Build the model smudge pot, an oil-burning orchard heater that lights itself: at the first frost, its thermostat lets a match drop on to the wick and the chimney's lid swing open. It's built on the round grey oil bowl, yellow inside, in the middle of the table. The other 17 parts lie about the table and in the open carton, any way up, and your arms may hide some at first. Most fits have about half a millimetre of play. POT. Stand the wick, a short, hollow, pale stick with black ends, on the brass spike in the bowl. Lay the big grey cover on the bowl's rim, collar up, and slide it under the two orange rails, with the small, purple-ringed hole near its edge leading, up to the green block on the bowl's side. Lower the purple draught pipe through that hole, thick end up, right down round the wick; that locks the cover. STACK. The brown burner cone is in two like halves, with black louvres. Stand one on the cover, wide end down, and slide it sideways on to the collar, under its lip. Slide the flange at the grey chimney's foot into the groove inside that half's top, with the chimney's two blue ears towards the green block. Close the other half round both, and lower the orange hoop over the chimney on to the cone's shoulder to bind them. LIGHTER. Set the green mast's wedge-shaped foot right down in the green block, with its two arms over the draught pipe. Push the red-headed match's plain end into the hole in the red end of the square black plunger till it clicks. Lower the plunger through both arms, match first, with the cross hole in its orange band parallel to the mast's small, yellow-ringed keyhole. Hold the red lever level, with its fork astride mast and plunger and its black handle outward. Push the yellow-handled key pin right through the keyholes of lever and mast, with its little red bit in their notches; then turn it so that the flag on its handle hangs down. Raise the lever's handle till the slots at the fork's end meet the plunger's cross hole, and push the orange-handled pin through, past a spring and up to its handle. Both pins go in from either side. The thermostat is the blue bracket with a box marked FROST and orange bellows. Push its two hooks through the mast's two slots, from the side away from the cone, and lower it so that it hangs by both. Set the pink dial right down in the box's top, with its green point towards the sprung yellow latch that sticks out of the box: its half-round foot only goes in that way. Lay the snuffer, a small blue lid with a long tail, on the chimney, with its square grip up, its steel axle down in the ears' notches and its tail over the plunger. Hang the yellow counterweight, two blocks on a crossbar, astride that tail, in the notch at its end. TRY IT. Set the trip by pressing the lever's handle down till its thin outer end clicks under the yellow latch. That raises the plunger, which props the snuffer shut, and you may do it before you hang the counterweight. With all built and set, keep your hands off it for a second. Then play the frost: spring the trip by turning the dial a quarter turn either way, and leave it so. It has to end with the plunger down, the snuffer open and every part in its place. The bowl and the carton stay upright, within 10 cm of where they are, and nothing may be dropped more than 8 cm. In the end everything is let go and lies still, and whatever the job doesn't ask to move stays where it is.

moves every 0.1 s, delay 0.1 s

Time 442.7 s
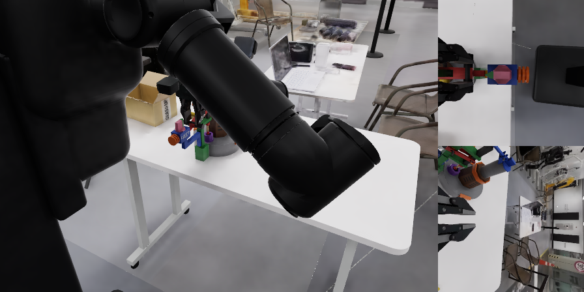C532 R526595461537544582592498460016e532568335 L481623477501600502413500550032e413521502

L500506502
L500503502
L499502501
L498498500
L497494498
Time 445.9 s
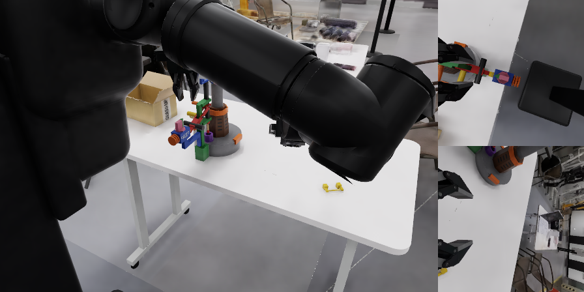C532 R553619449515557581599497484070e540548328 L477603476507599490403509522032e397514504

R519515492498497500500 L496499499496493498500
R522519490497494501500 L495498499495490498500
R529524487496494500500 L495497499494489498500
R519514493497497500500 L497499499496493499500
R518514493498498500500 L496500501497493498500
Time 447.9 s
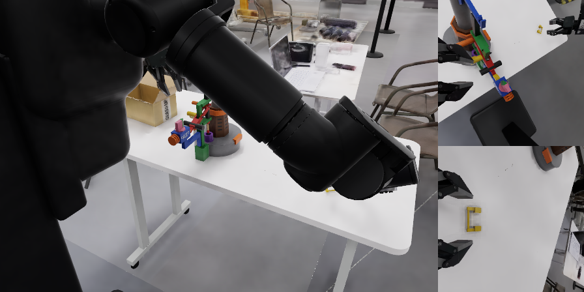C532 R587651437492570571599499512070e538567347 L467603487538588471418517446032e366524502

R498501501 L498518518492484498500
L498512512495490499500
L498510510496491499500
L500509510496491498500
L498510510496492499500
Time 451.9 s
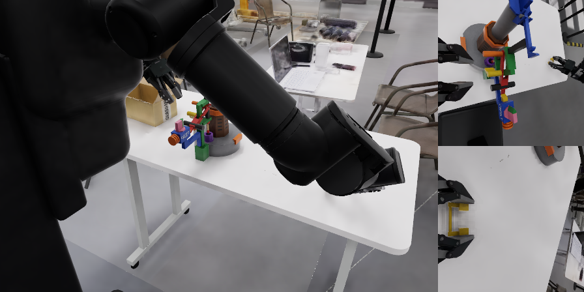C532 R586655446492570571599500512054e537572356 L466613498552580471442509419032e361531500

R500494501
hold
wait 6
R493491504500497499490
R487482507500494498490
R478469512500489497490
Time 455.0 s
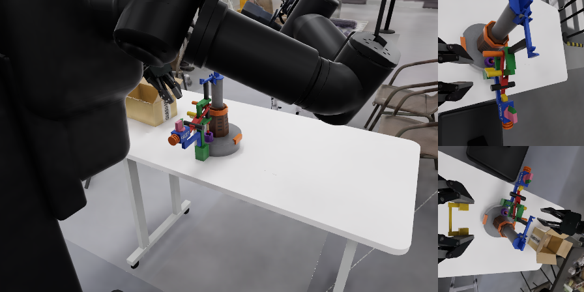C532 R523585477462585537520468593054e550552373 L466613498552580471442509419032e361531500

R477499506501484488490
R478499507501484488490
R478499507502485488490
R478499507502485488490
R478499506501484487490
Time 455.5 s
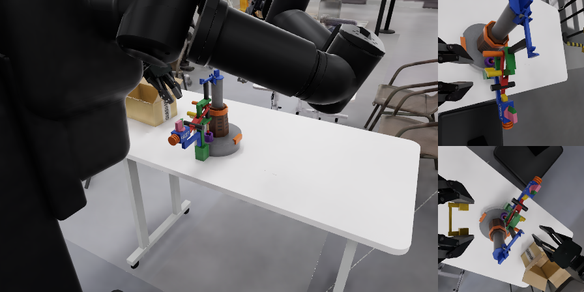C532 R514585480471591530490466593054e549551381 L466613498552580471442509419032e361531500

R478499507501484487490
R478499507501485488490
R478499507501485488490
R479499507502485488490
R481500507503486487490
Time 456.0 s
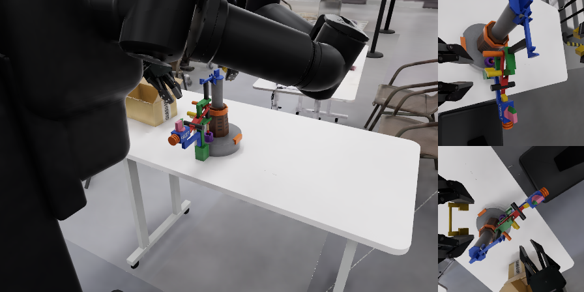C532 R503585483484595526458470586054e547549391 L466613498552580471442509419032e361531500

R483501506503487486490
R484502506504488485490
R486502506506490485490
R487503505507491485490e498488512
R488504504507491484490e499487512
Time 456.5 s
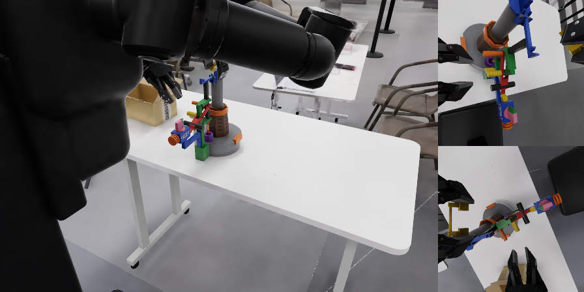C532 R496587486504594533436477573054e544547399 L466613498552580471442509419032e361531500

R490503505508491483490
R488503505508491484490
R488504504507491484490
R488504504507491484490
R488505504507491485490
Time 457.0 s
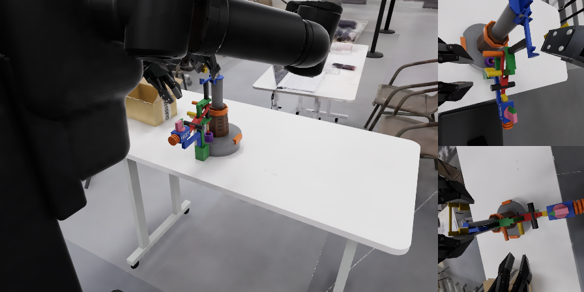C532 R490589489526583550419490558054e542544406 L466613498552580471442509419032e361531500

R488505504507491485490e493491515
R491508503505494488490e494492512
R494509502503496492490
R496510501502497494490
R498507502502498496490
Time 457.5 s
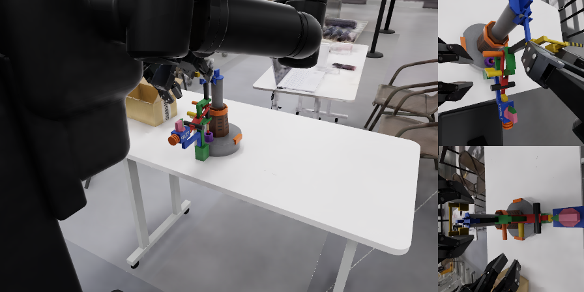C532 R487592490533574558414499551054e540543410 L466613498552580471442509419032e361531500

R499507500
R500507500
R500508501e499496503
R500509501500500499490e499495504
R501504501
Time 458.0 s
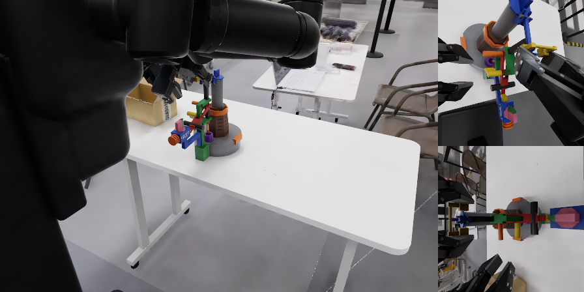C532 R486596490534574559413500550054e539543410 L466613498552580471442509419032e361531500

hold
R501499502
hold
hold
hold
hold
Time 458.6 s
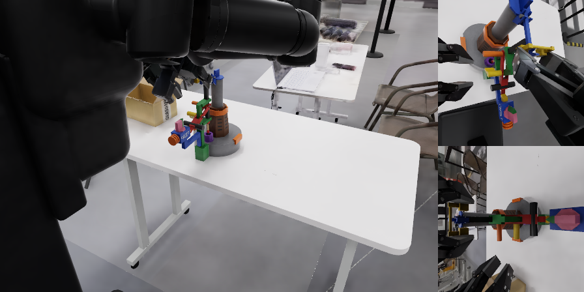C532 R486596490534573559413500550054e539542411 L466613498552580471442509419032e361531500

hold
R499501500
R498501499500499501490
R499503499
R500505498
R501506498
R501506499e500497501
R501507499e500496502
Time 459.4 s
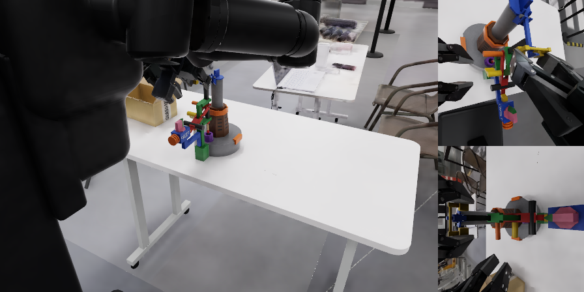C532 R486598490533573559413499549054e539543411 L466613498552580471442509419032e361531500

R501507499
R500507499
R500506500
R499505499
R500503499
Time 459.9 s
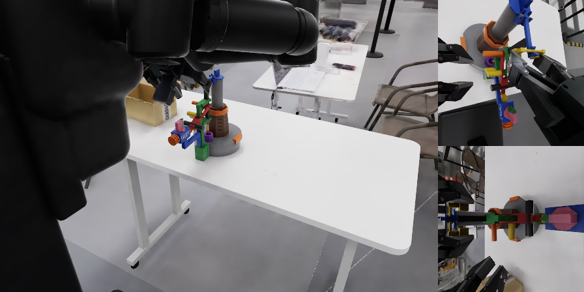C532 R486600490533573559413500549054e538542411 L466613498552580471442509419032e361531500

hold
hold
hold
R500501499499500500514
R500500500500500500509
R500500500500500500507
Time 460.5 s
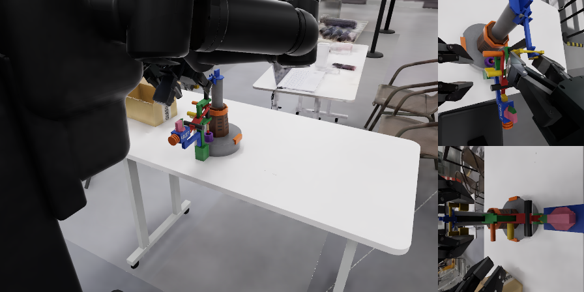C532 R486601490533574559413500549061e538543411 L466613498552580471442509419032e361531500

hold
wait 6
R498496496
R495493492
R491495485496500503500
R488499481493501505500
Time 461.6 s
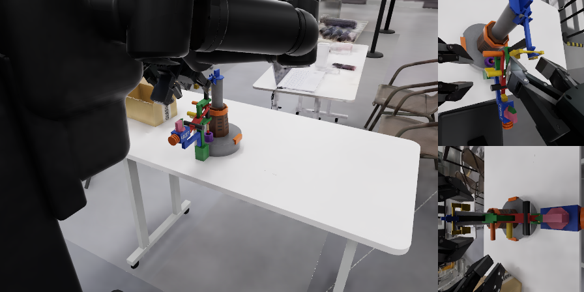C532 R484599486532576557413500549061e538543411 L466613498552580471442509419032e361531500

R485504476491501506460
R481510472488501507460
R486508479491500506471e499498502
R486503479492500505490e500494502
R486500474490499504500
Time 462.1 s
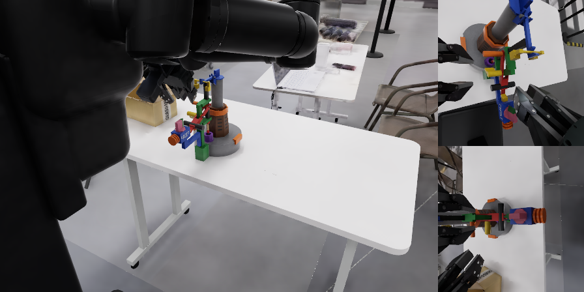C532 R476603473523589540414500551023e538543411 L466613498552580471442509419032e361531500

R485500474491499505500
R490499484495499503500
R493502486495500502500e501492502
R494503486495500502500e501489504
R494502488496499502500
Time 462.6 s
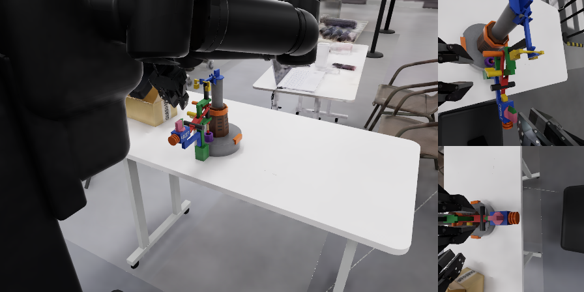C532 R471603465518593530414500551023e539542411 L466613498552580471442509419032e361531500

R495502490496499502500
R496502493497499501500
R497502494498499501500e500490503
R498504495e500488504
R500504498499499500500
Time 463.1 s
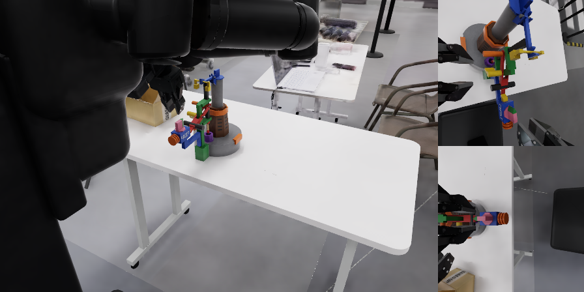C532 R469605461515595526413500550023e539540412 L466613498552580471442509419032e361531500

R500507498
R500505499
R500503499
Re499494503
Re499494503
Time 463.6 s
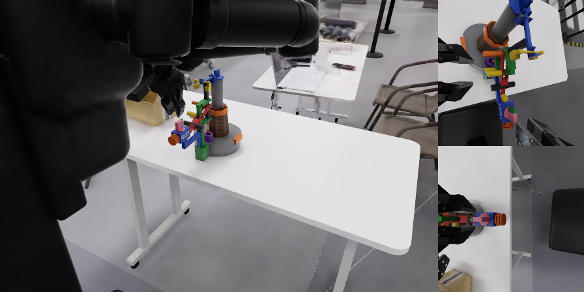C532 R469607460515596525413500549023e539538413 L466613498552580471442509419032e361531500

hold
hold
hold
R501505501
R502511503499499501500
R503516505
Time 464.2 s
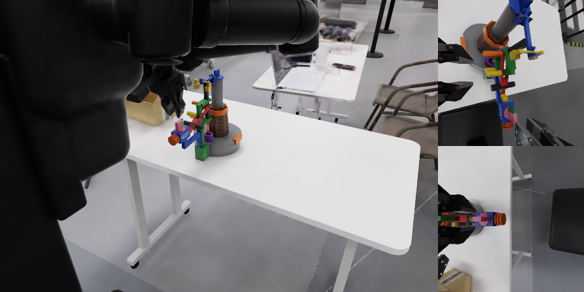C532 R469608461514596525412500548023e538538413 L466613498552580471442509419032e361531500

R504516504
R503514503
R501509501
R501507501
R501507502
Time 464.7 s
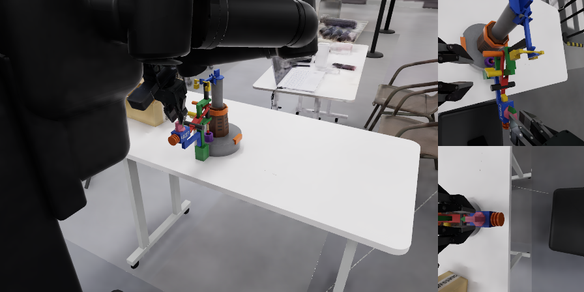C532 R470614462514596525412500548023e538540413 L466613498552580471442509419032e361531500

R502508502
R501507502
R501507502
R501507502
R502506501
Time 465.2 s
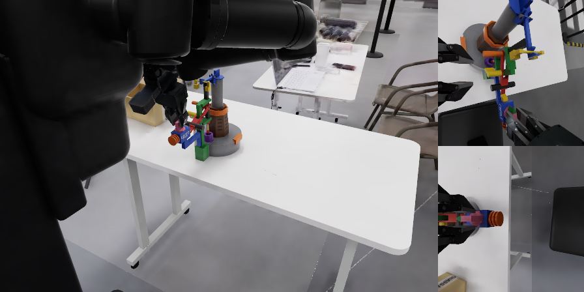C532 R471617463514596525412500548023e538541413 L466613498552580471442509419032e361531500

R501504501
R501502501500500500477
R500501500500500500477
R501501500500500500487
R501501500500500500491
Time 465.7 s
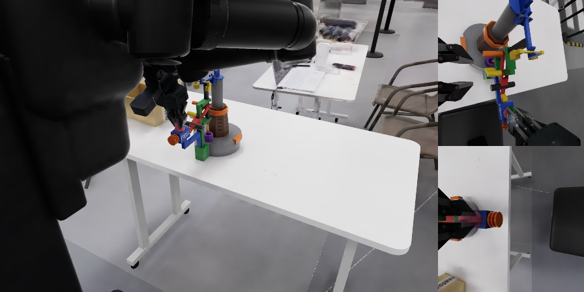C532 R471618463514596524412500548010e538540413 L466613498552580471442509419032e361531500

R501501500500500500491
R501500500500500500491
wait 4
R500500500500493500491
R500500500499485500491
R500500500499483499491
R500500501500483499491
R500500501500482499491
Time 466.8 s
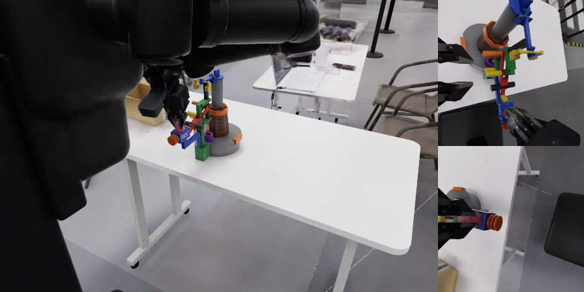C532 R471618463508596527404501526010e539536413 L466613498552580471442509419032e361531500

R501500500499482499491
R500500500499482499491
R500500501500482499491
R500500501500482499491e499493502
R500500500500482499491e498494503
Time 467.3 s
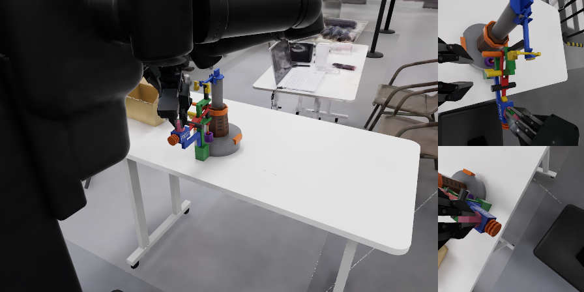C532 R471618463499596527401502490010e539529415 L466613498552580471442509419032e361531500

R499500500500483499491
R499500501499482499491
R499500501499482499491
R499500500500482499491
R499500500500482499491
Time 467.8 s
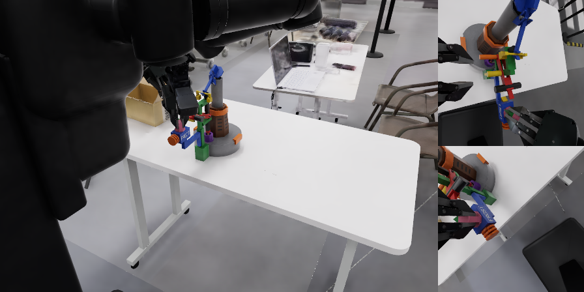C532 R471618463492596525408502462010e537525416 L466613498552580471442509419032e361531500

R499500500500482499491
R499500500500482499491e497500504
R499500500500482499491e497501503
R498500500499482500491
R498500500499482499491
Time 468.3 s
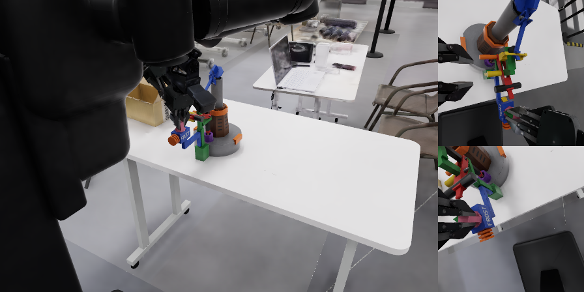C532 R471618462485597520425502434010e536523418 L466613498552580471442509419032e361531500

R499500500500482499491
R499500500500482499491
R499500499500482499491
R499500499500482499491e499500501
R499500499500489499491e500503500
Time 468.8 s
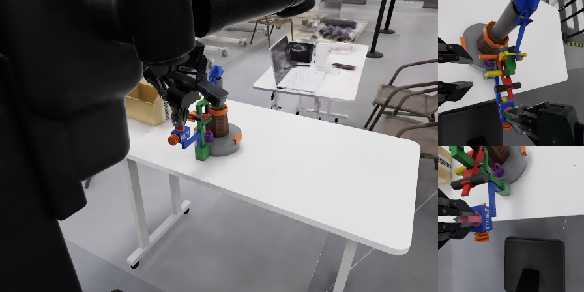C532 R471618462480597514451502413010e535520419 L466613498552580471442509419032e361531500

R498500500
hold
hold
R499500500500500500514
R499500500500500500510
R499500500500500500508
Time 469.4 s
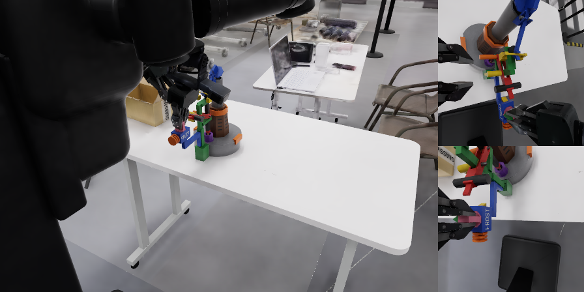C532 R471618462480597513453502412018e535521419 L466613498552580471442509419032e361531500

hold
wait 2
R500495500
R501490499
R504481498
R506474498
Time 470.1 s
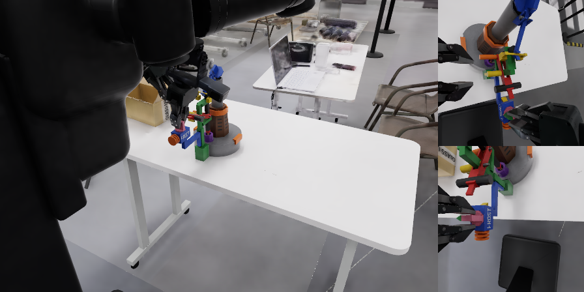C532 R471614461480597513453502412019e535518419 L466613498552580471442509419032e361531500

R506467499
R505464499
R505469500e506486490
R504476500e505491492
R501487500
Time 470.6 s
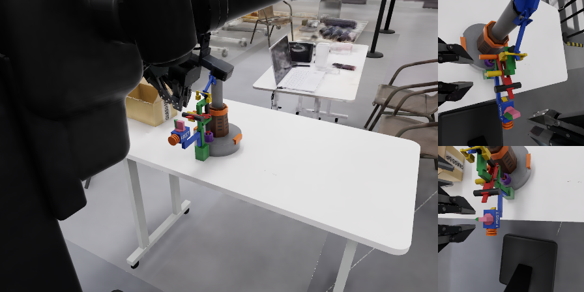C532 R473600460480597513453502412019e537511415 L466613498552580471442509419032e361531500

R500495500
hold
hold
hold
hold
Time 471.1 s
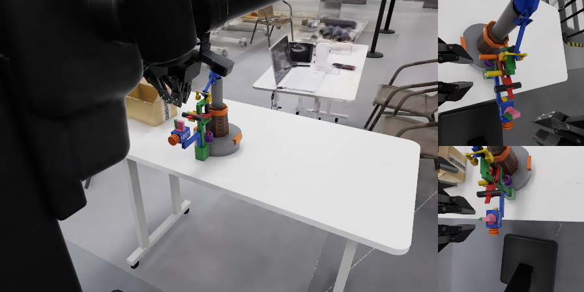C532 R473599460480597513453502412019e538510415 L466613498552580471442509419032e361531500

hold
hold
hold
hold
hold
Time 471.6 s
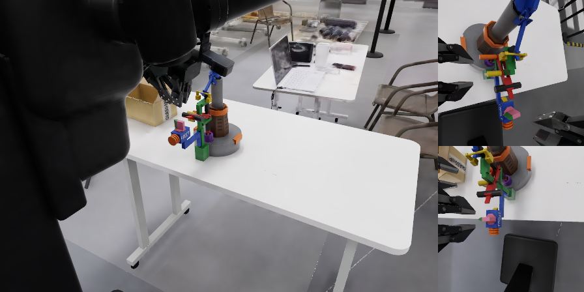C532 R473599460480597513453502412019e538510414 L466613498552580471442509419032e361531500

hold
hold
hold
hold
hold
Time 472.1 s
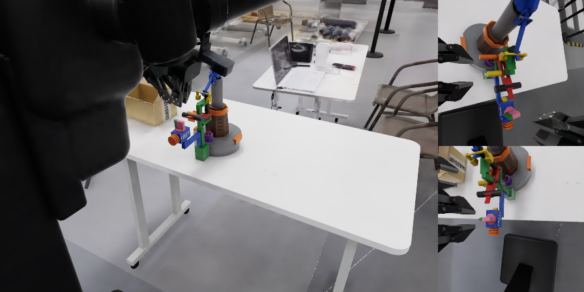C532 R473599460480597513453502412019e538510414 L466613498552580471442509419032e361531500

done
